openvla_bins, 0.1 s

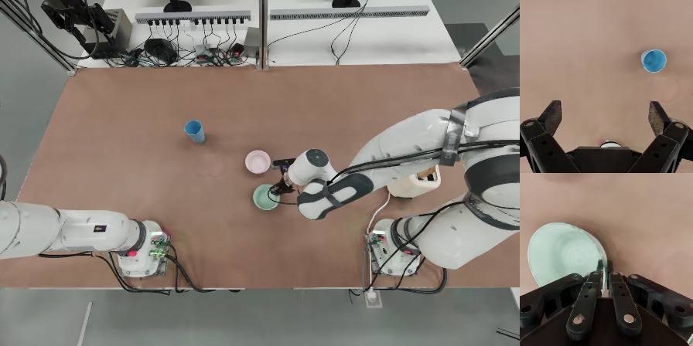R 84 94 918, -26 41 88, 93 -15 34, 4. L -479 -387 607, -2 33 94, 100 7 0, 85. Camera 932, -1 -35 -94

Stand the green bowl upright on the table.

128 125 121 128 128 128 0 128 128 128 128 128 128 254
